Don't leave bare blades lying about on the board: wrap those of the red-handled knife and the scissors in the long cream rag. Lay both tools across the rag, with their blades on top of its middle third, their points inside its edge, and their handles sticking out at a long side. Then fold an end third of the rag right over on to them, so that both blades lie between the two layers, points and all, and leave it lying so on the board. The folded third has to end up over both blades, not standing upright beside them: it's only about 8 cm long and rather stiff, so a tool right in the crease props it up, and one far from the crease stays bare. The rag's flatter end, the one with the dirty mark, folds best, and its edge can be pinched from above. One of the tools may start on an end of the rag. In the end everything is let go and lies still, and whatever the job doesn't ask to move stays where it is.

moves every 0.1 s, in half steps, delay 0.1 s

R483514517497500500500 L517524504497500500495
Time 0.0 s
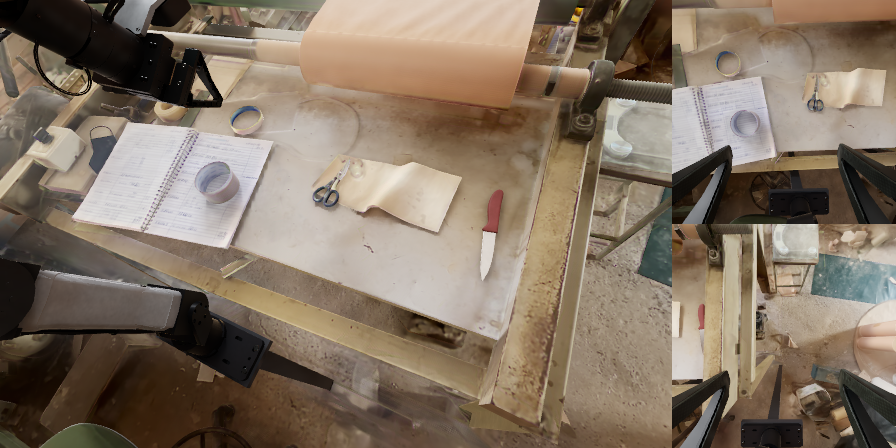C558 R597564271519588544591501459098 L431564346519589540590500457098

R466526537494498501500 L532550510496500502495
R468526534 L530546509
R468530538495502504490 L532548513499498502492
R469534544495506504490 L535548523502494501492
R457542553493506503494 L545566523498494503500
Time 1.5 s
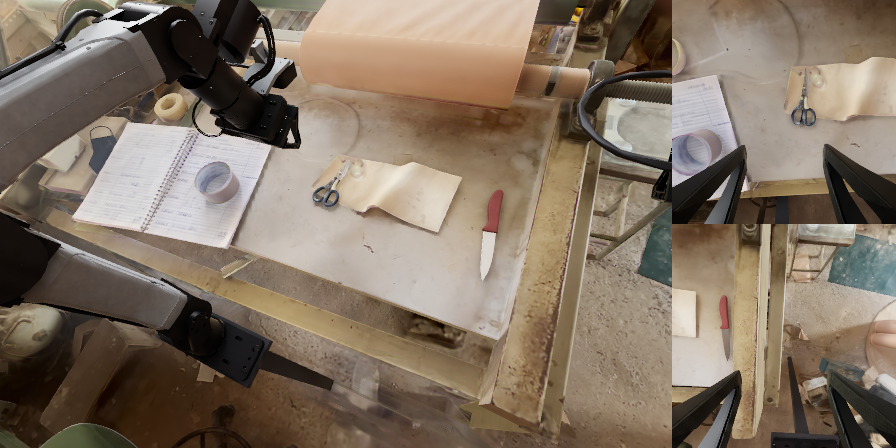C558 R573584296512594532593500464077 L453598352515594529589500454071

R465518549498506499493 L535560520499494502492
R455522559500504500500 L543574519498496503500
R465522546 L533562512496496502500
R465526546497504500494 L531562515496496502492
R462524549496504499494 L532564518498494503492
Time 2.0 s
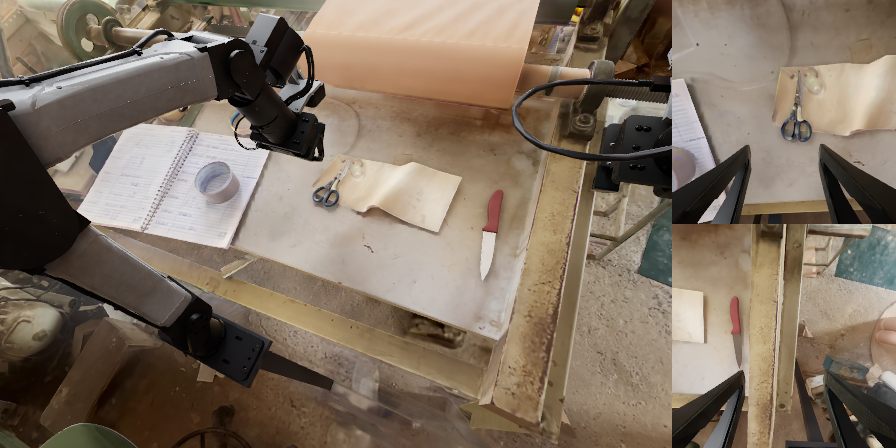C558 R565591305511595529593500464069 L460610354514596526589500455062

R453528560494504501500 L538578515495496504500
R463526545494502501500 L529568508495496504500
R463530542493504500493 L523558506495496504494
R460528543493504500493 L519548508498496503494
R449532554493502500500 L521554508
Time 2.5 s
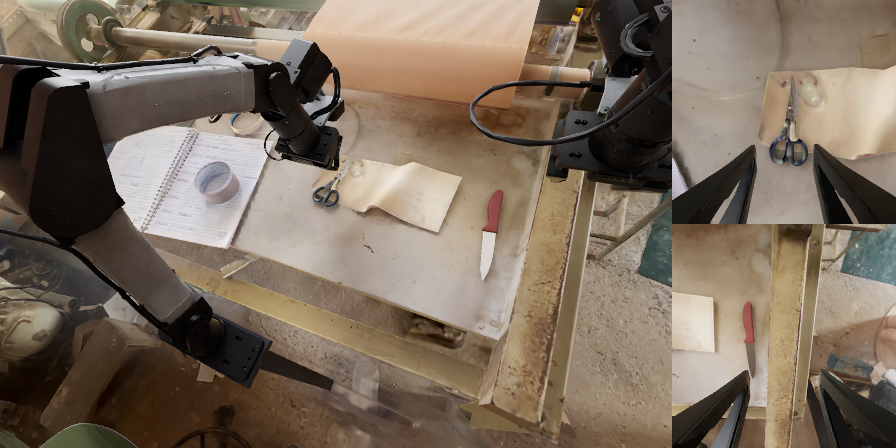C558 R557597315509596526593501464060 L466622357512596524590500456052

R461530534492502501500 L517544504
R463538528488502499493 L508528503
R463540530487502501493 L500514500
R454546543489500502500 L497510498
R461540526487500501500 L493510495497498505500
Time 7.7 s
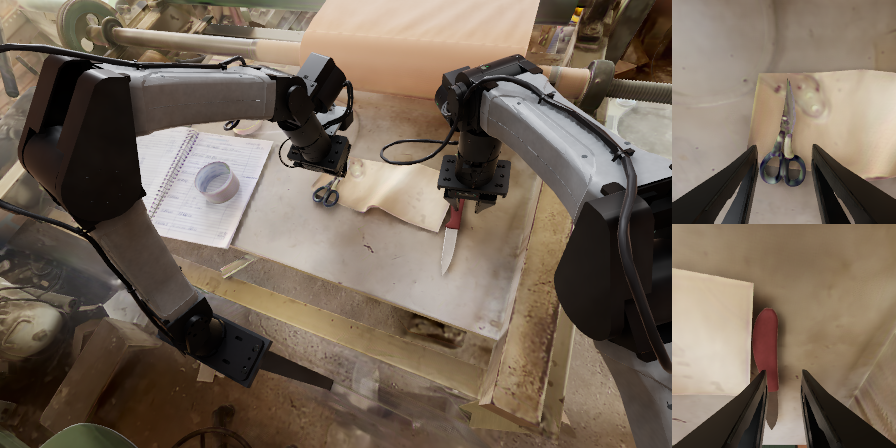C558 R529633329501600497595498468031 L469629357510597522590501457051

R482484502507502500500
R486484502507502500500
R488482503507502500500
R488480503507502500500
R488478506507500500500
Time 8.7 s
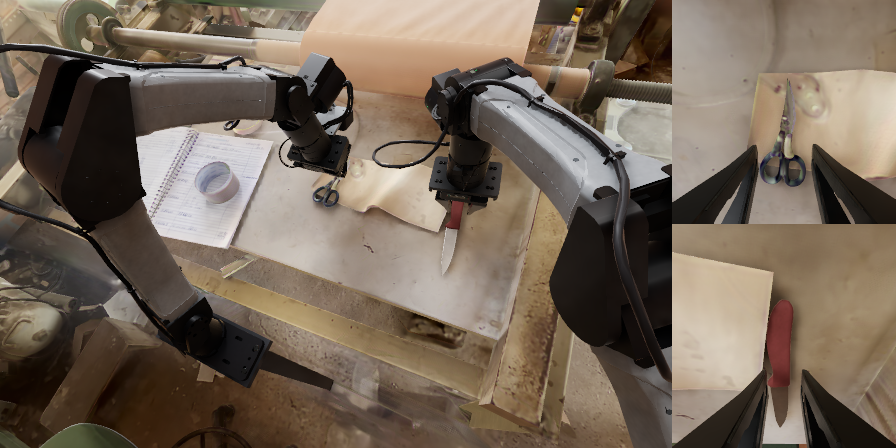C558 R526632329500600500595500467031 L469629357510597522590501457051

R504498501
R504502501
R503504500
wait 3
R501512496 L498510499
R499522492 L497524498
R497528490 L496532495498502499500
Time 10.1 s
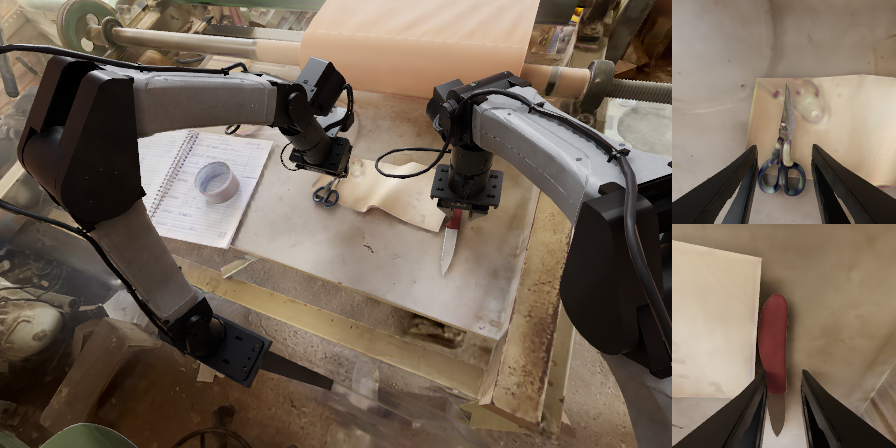C558 R527636328501600500594499467031 L470630358512596525590499457051

R491518496 L488550482490502503500
R489524495 L486552482490502503500
R489524495 L486550482489502505500
R489522495 L487546483489502505500
R489522495 L488542486489502505500
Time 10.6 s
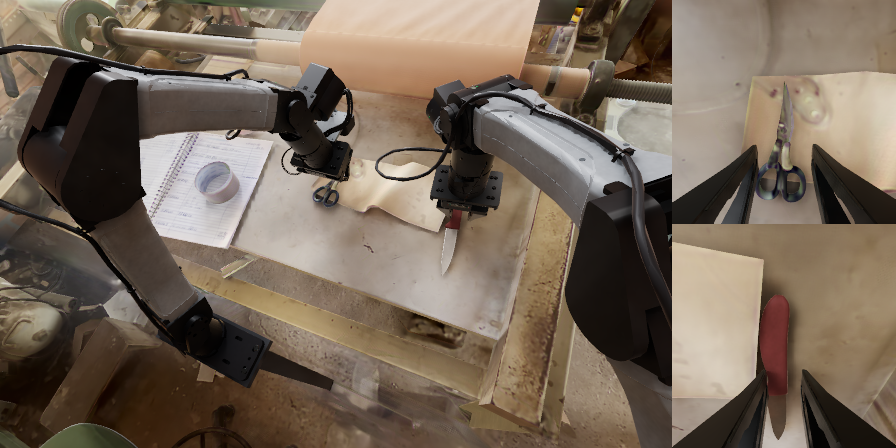C558 R527636328501600502594500467031 L470632358514596525590499456051

R492520494 L486542485489502505500
R493518495 L484542484488500506500
R496518495 L484542484488500506500
R496516495 L484536484491500506500
R496516495 L488522489495500504500
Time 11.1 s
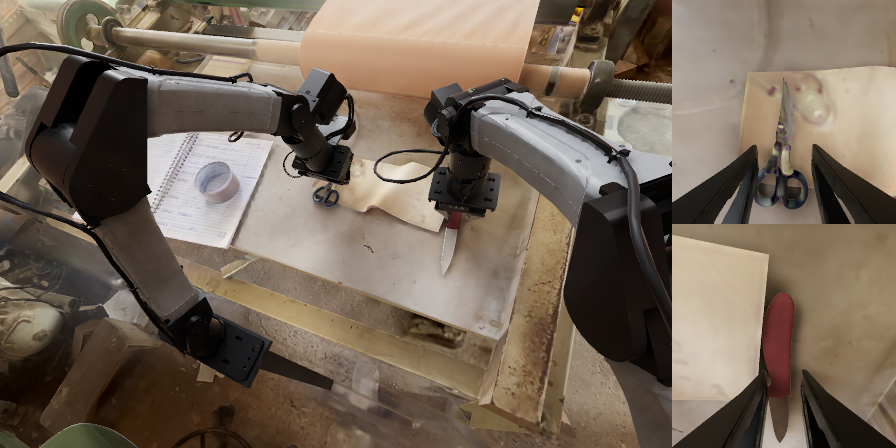C558 R526637328501600503594500467031 L469636357513597522590499456051

R496516495 L495506497
R498514496
R500514497
R501512498
R501508498
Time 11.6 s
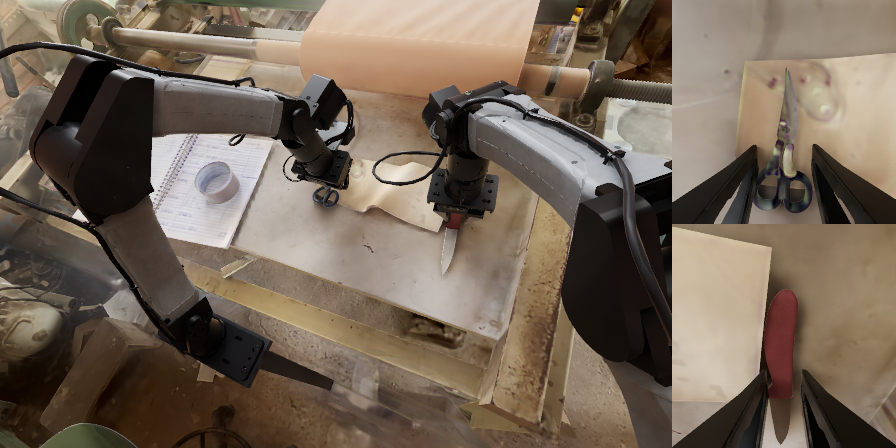C558 R525638327501600502595500467031 L468637356512597521590499456051

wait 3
L498498499
R500498500 L498494499
L498494499
L498494499
R500498500499498502495 L498494499497500500495
R500498500499498502495 L498494499497500500495
R500498500498498499490 L501494498500500500490
R503498500498500499490 L503494500500500500490
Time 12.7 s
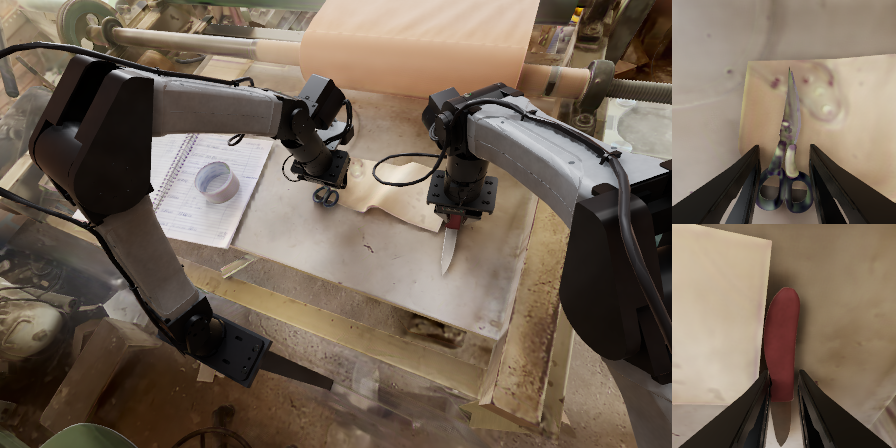C558 R525639327500600501595500467025 L468637356512597521590499456045

R503498500498500499490 L504494498500500500490
R504498498498500499490 L503494500500500500490
R504498498498500499495 L503494500500500500490
R504498498500500500495 L504494501501500498490
R501498498500500500495 L506494502501502498490
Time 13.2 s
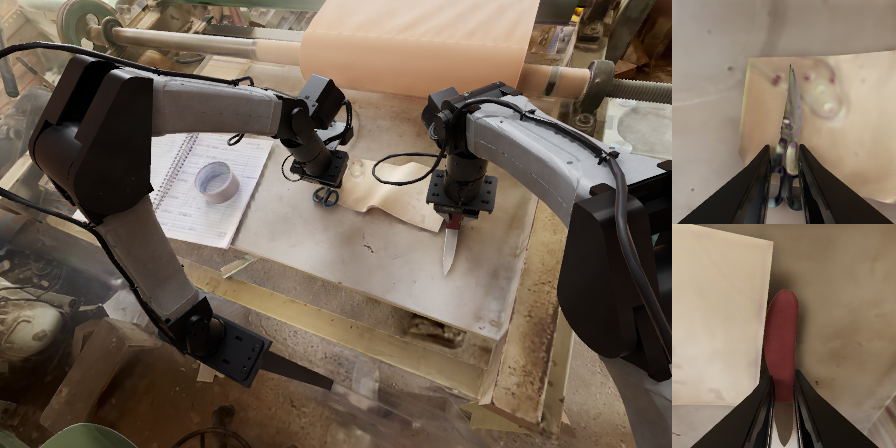C558 R525638327500600501595500467019 L467637356511597521590499456027

R501500498500500500505 L505494503501502498490
L505494503501500498495
L505496503501500498495
L507496505502500497495
L505496506504500498505
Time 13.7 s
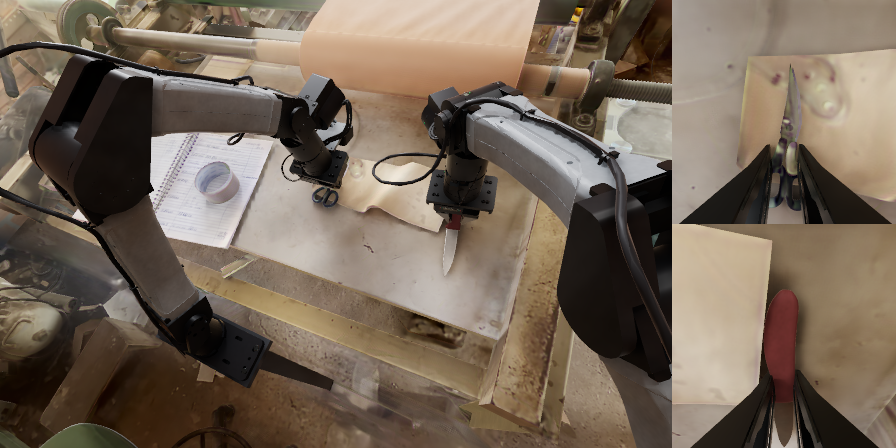C558 R525639327500600500595500467019 L467637356511597520590499456026

L504496505
L503496502
L502496504
L502496504
L502498504
L502498504
L502498504
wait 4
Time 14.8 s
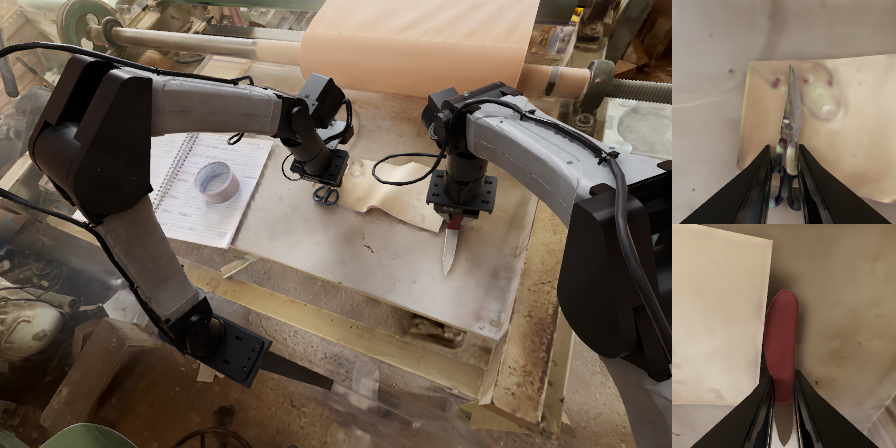C558 R525639327500600500595500467019 L468637356512597521590499456026

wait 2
R504486498 L498478499499492502500
R508472496 L499456502500484503500
R506446495503482502500 L487434508503472502500
R503420495507466505500 L476420517507464505500
R498412499509456504500 L447438523505460506500
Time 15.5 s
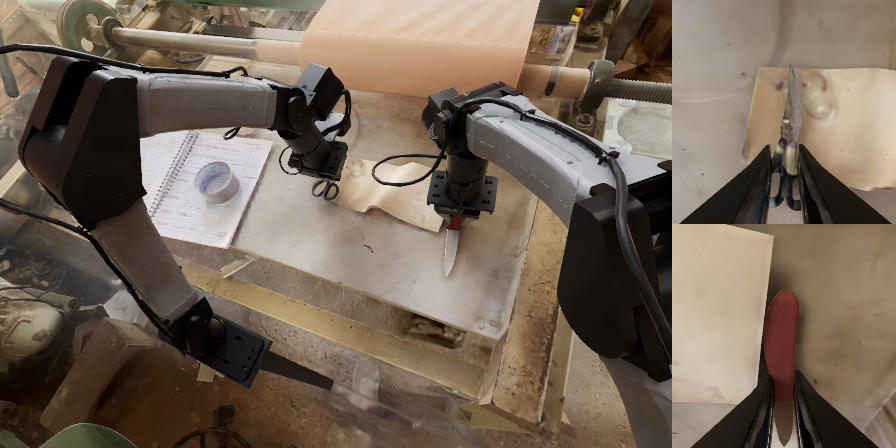C558 R525638326501600499596499471019 L468630357511597523593498463026

R491406509516454509500 L423460526503460510500
R487410518519460508500 L411480525500462510500
R480420520522456511500 L407486527500462510500
R478428521522450511500 L414486524500466510500
R470432521525444510500 L440490516501476508500
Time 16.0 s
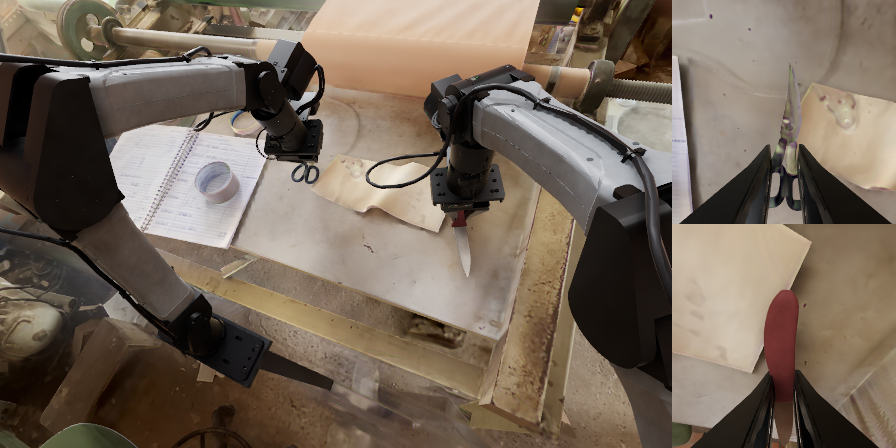C558 R525631325499600500600501496019 L456622362504596528599500484026

R464436523525442510500 L463496508500486507500
R457444523527440510500 L482498502500492507500
R448450524527440510500 L487500501498496506500
R444452524529438511500 L487500501498496506500
R444450526532438510500 L489500502499496504500
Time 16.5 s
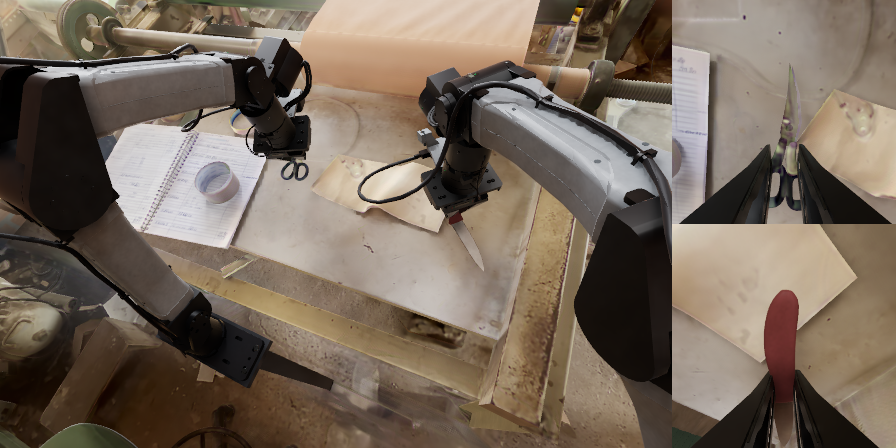C558 R521629325495600505596503529019 L452622364501596528600502491026

R446448528532440510500 L490498503
R446446530533440509500 L495498504
R445446532533440509500 L497498505
R445448529531440508500 L498500503
R444448526530438507500
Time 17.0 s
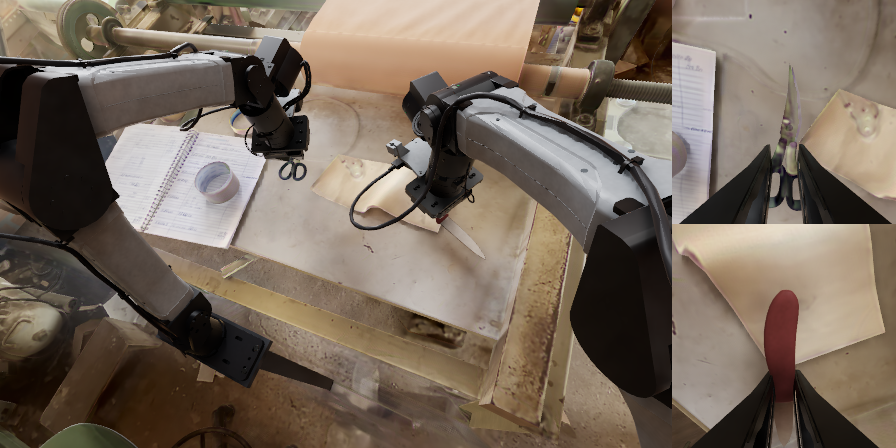C558 R514628327491599511580500560019 L451621364499596528600503492026

R444448526530438507500
R444448526531440505500
R443448528531440505500
R443448528531440505500
R443448528531440505500
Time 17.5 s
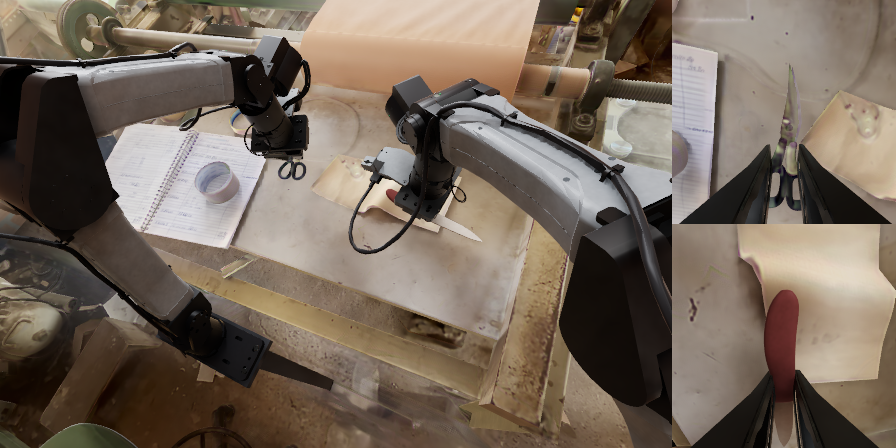C558 R508628327488598515554494584019 L450621364499596529600504493026

R442452530531440505500
R442458530532440503500
R439462530532440503500
R437466529532440503500
R439472527530440502500
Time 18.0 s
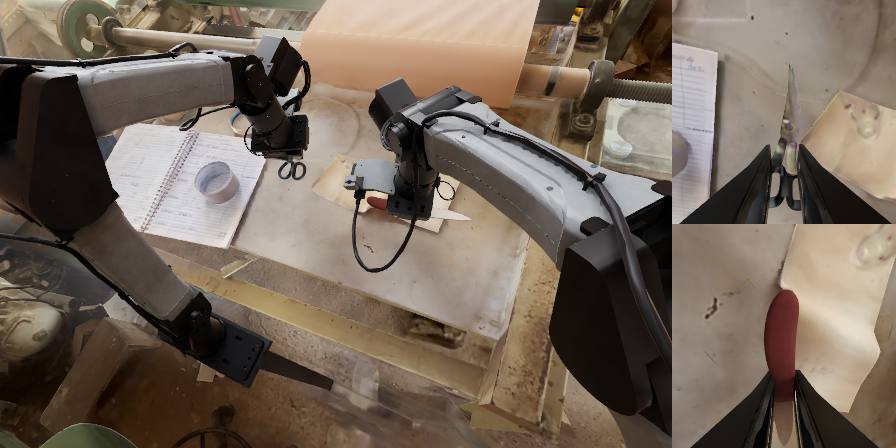C558 R501627329484597520522484596019 L450621364499596529600504493026

R443476525530442499500
R444482524527442497500
R442488523523442495500
R444494524522442493500
R443498525520442492500
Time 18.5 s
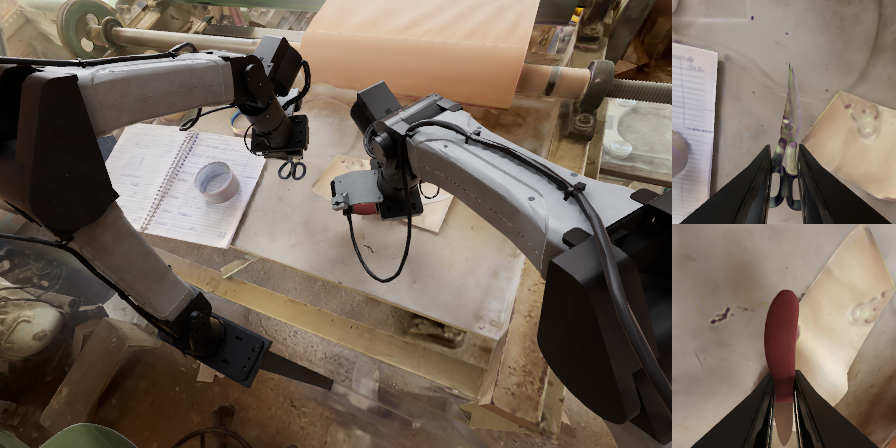C558 R494626330480595525487473595019 L450621364499596529600503493026

R446500520520442490500
R447498519520442490500
R450498516518442488500
R451498517518442488500
R463498513514458490500
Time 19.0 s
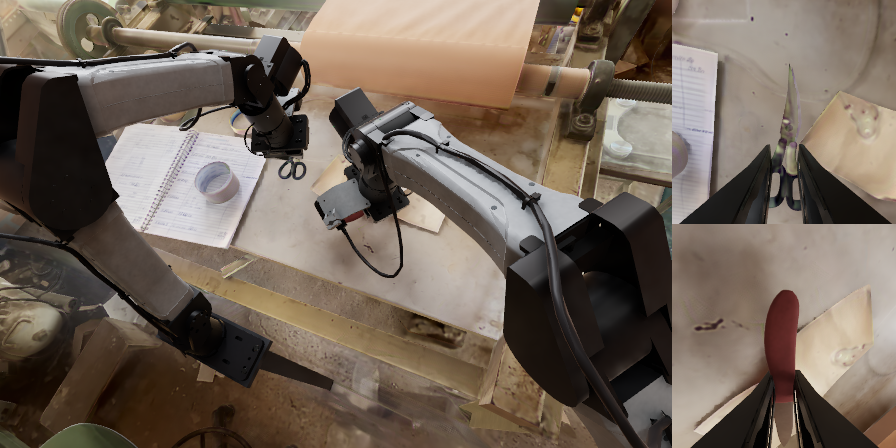C558 R487628333478594526454467582019 L451621364499596529600503493026

R469500510511462491500
R470498508511464491500
R467496511513466492500
R473496507511474495500
R474498506509474494500
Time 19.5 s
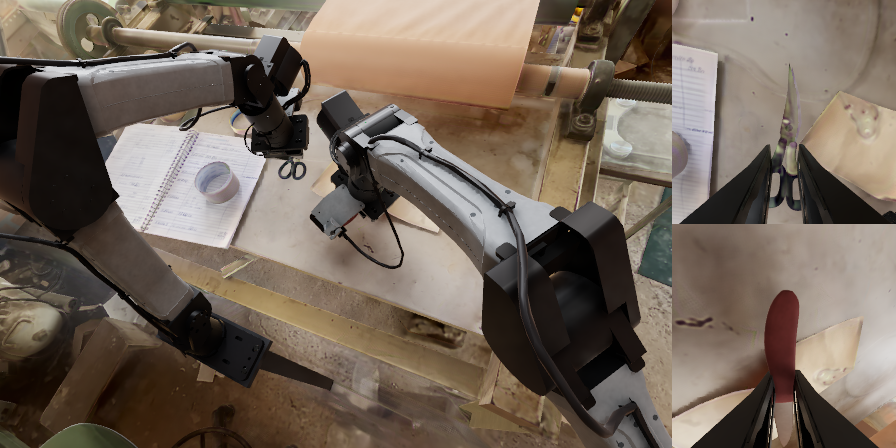C558 R483629334478594526435466568019 L451621364499596529600503493026

R473498507509474494500
R470498511511472495500
R470500508509472494500
R476498503507480497500
R480496503506486499500
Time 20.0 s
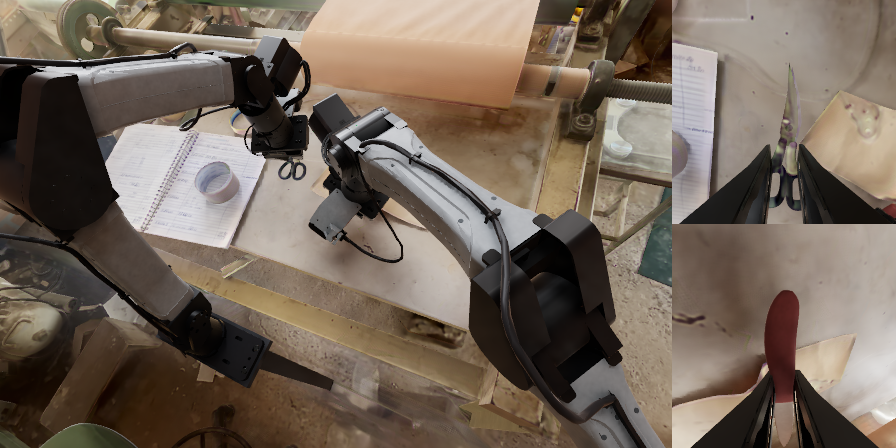C558 R480630335478594526425467557019 L450621364499596529600503493026

R486496502503492500500
R488494503504494501500
R488494503
R488496503
R489496502
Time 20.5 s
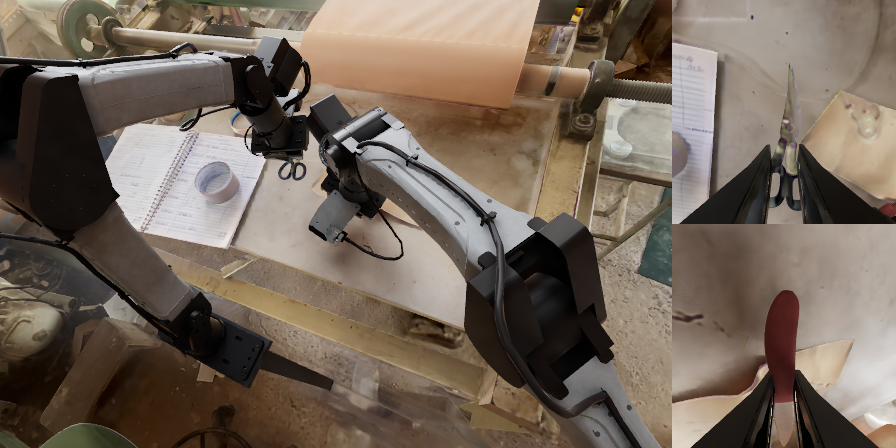C558 R479630335478594526422468553019 L450621364499596529600504493026

R490494503
R492494504
R497494505
R498496503
hold
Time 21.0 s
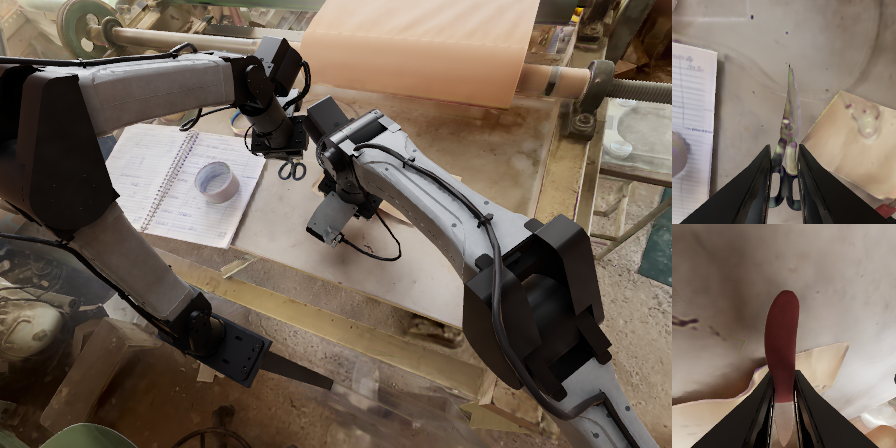C558 R478630335478594527421466552019 L450621364499596529600504493026

hold
hold
hold
R502496501
R502494501
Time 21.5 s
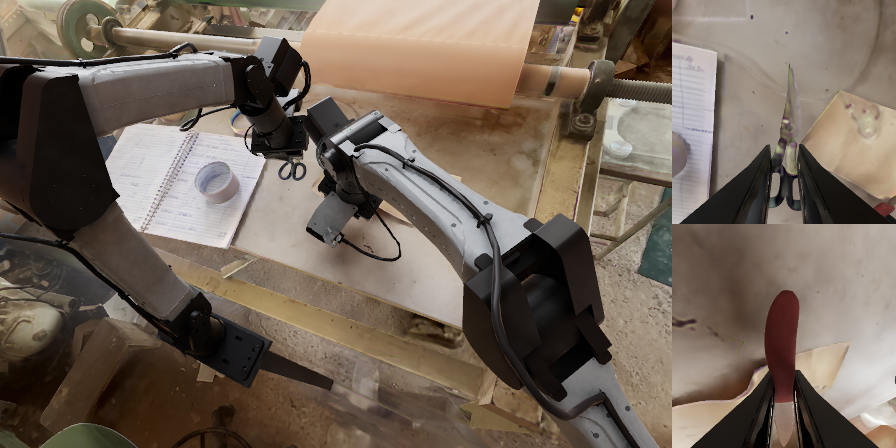C558 R478631335478594527421466552019 L450621364499596528600503493026

R502494501
R500504500498502499500
R498512499
R497518500
R498520499
R498526499497500498500
R497532498
R497536498
R497540498495500497500
R497542498495500497500
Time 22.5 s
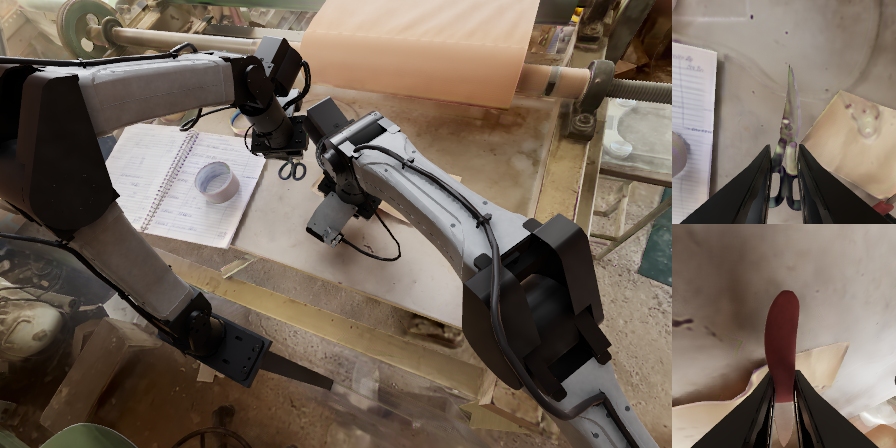C558 R477631336478594527421466552019 L450621364499596528600503493026

R498538496493500495500
R498528499
R498518499
R501516496
R502518494
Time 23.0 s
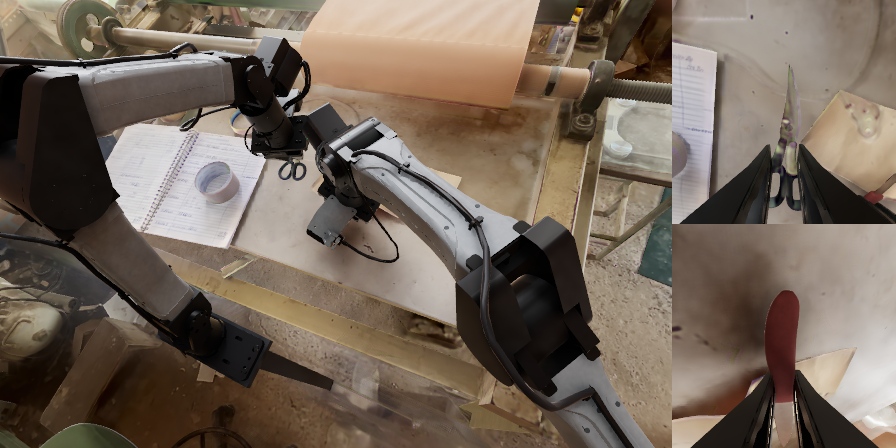C558 R477634336478594527421467552019 L450621364499596528600503493026

R501518496
R501516496
R501510498
R501504498
R501504498
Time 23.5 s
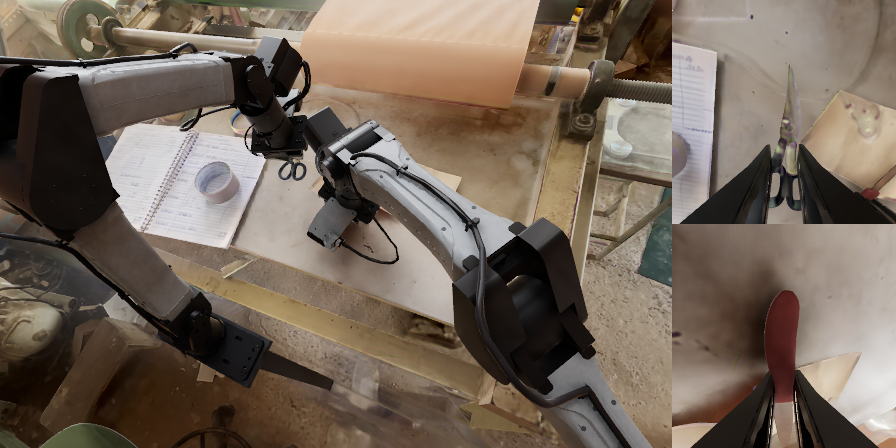C558 R477635336479594526421468552019 L450621364499596528600503493026

hold
R501504498
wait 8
R501502498500500500517
R501502498500500500517
R501502498500500500511
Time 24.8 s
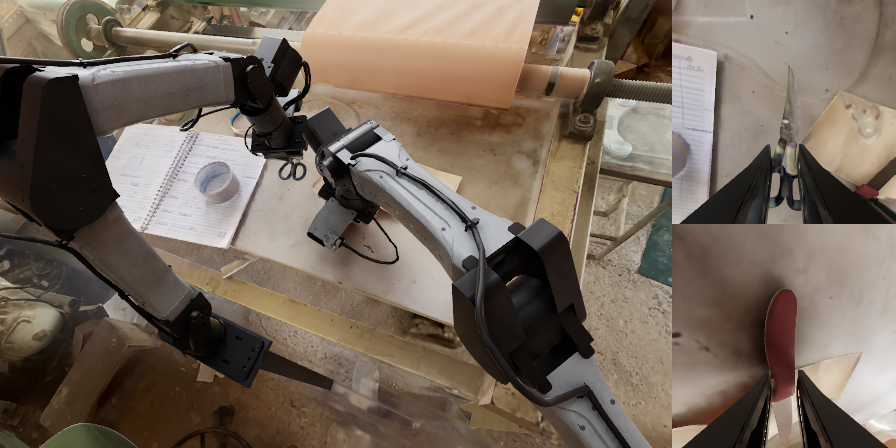C558 R477636335479594525421469552030 L450621364499596528600503493026

hold
R498494503
R498492503
R496484502505500503500
R496476502507500505500
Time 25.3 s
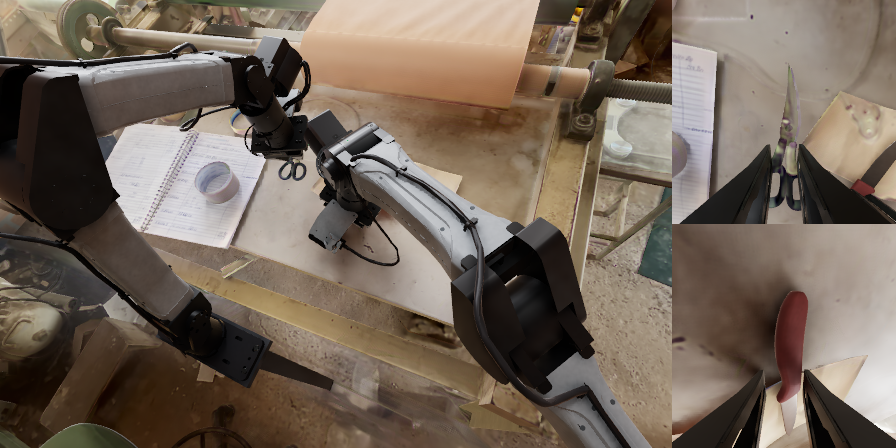C558 R477637335480595525421469553035 L450621364499596528600503493026

R494468501507500505500
R492458504508500506500
R498434499513500509500
R505410493516500512500
R518400488516510519500
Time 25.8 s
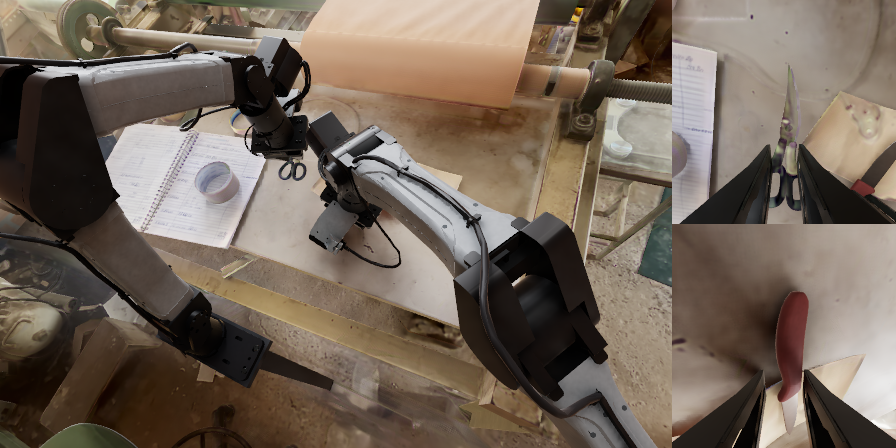C558 R478637334479594525421468553035 L450621364499596528600503493026

R523392495516522526500
R533396499514534535500
R535402503514542539500
R544410504510548541500
R548414505508550540500
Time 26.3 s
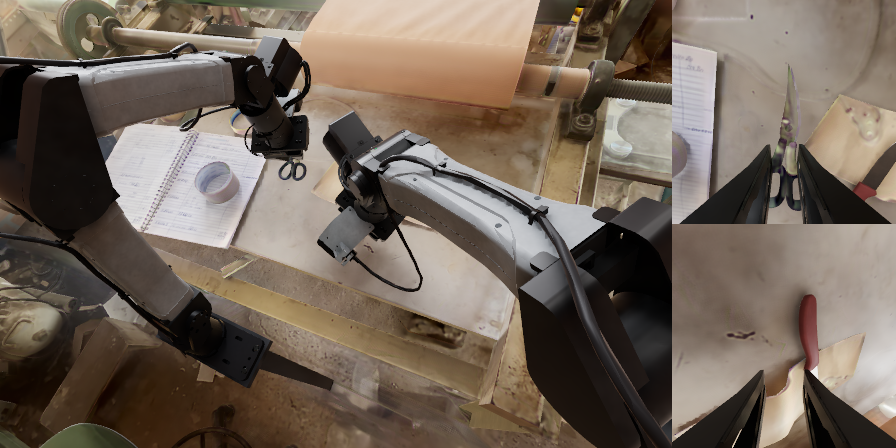C558 R486629325476593528433463564035 L450621364499596528600503493026

R543416501507550542500
R543416499507550542500
R541418497507550542500 L524502487
R543418499509550543500 L547504472
R539422501508544540500 L568506460
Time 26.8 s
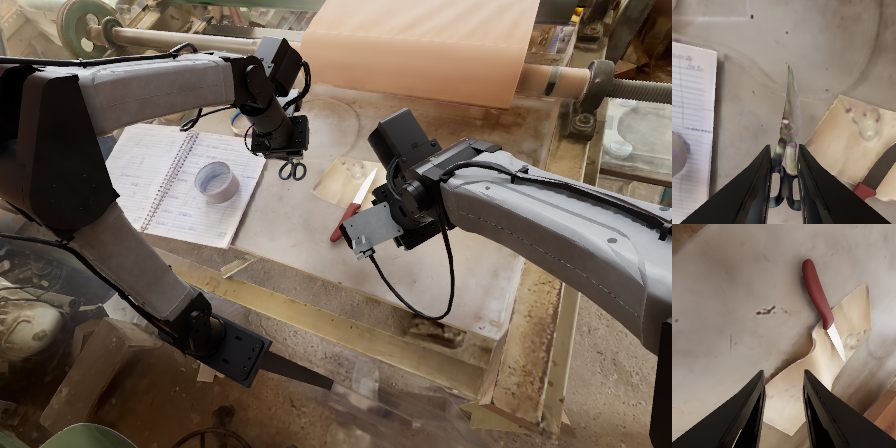C558 R497624319471590533463457582035 L451621363499596528600503493026

R533424502509540536500 L579508451
R528426505510536534500 L574508452
R528432503508534533500 L567506454502492504500
R529434501507532532500 L567502457502492504500
R530434502508532530500 L570498461503492502500
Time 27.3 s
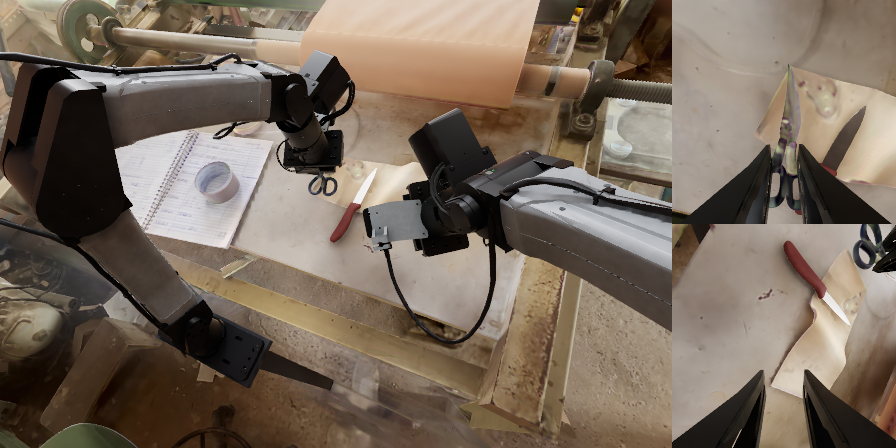C558 R506620315467586539491456589035 L467624353500596527599503489026

R530434502508532530500 L573494466506492502500
R529436501509530529500 L568490470507490500500
R525438503510526527500 L560490474507490500500
R518440506511522523500 L547490479506490502500
R510444510510516520500 L530490489506492502500
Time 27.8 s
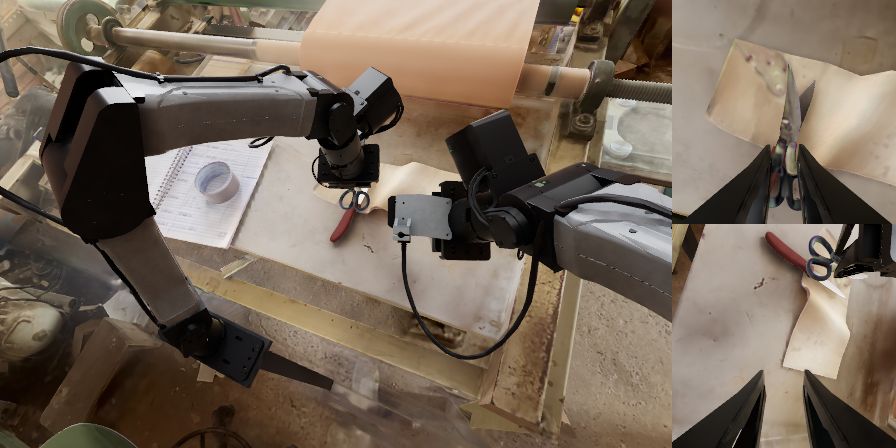C558 R512616312466584543513459590035 L482626344500596527599503489026

R510446510512516518500 L525490493506492502500
R513448509512516518500 L521488495506494502500
R517448507512516518500 L523488495506496502500
R515446510513514517500 L523488495506496502500
R511446513513512517500 L521488495505496503500
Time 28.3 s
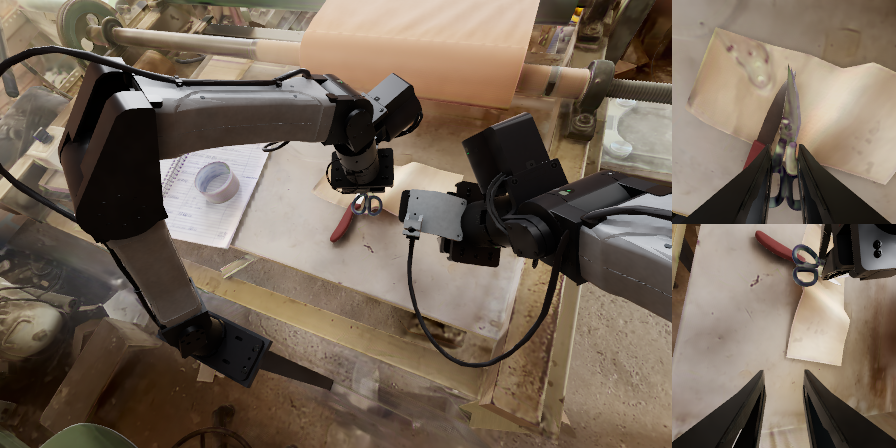C558 R515615310466583545524462589035 L487626341500596527600503491026

R509448511513510517500 L518490496
R509450511513510517500 L518490496
R507450510514510515500 L515490496
R503450512513506512500 L510488500
R501452516515504510500 L506486502
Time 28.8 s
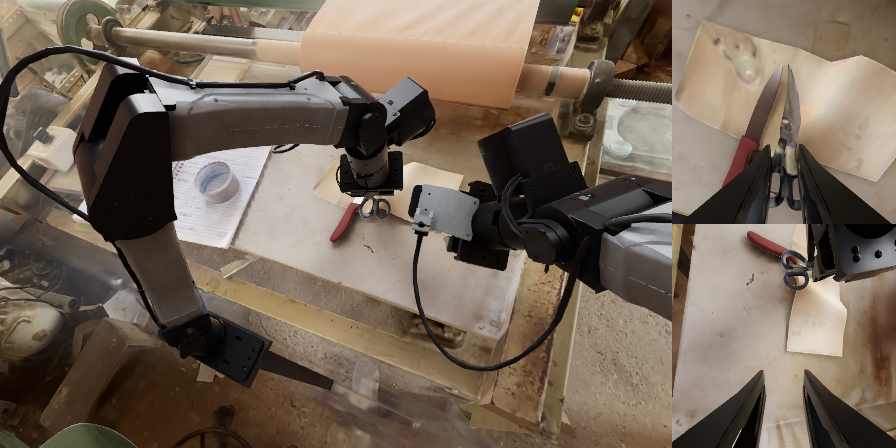C558 R517614309465582546531464588035 L490627340499596527600503492026

R500454517516502509500 L504486505
R500454517516502509500 L504486505
R500454517516500509500 L504486505
R501454516514500508500 L504488505
R500458514513500507500 L503490502
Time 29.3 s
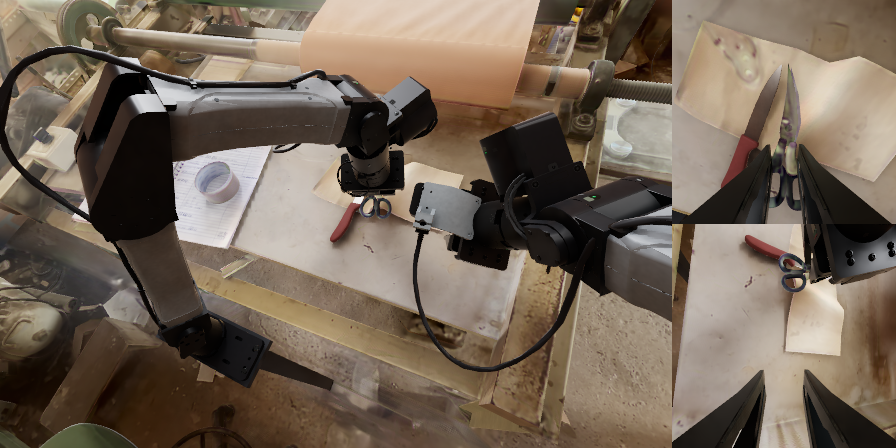C558 R518612310465580548533463587035 L490626340499596528600503492026

R497472510509500504500 L502494501
R497484508505500503500
R498492506
R499496504
R499496504
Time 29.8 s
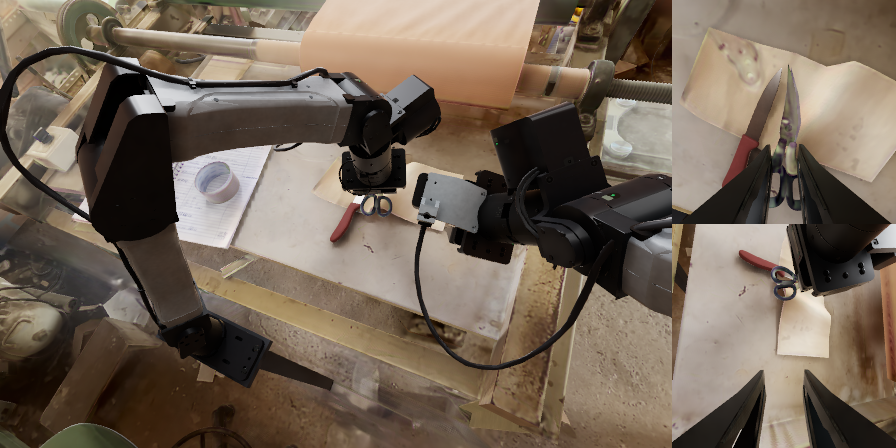C558 R518608311463577551534460585035 L490625340498596529600505493026

R499496504
R499496504
hold
hold
hold
hold
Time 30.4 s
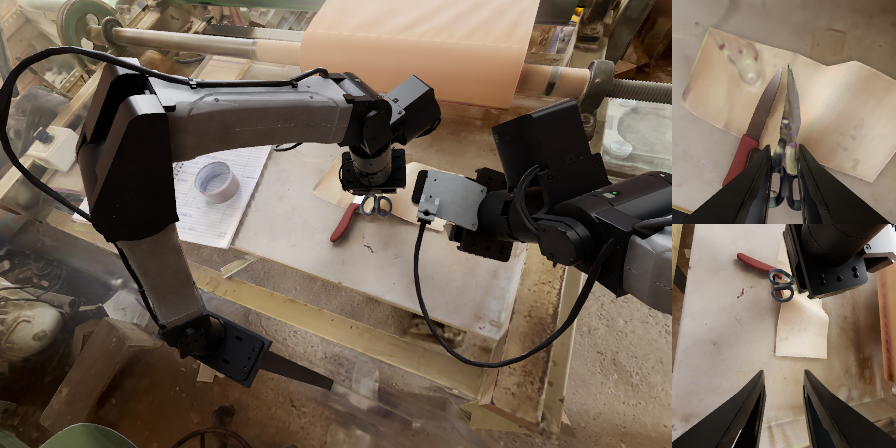C558 R517607311462577552534460585035 L490625340498596529600505493026

hold
L505510496500498497500
L506518495500496497500
L509524491498494499500
L507526490500494500500
L504528491
L501524496
L497526498
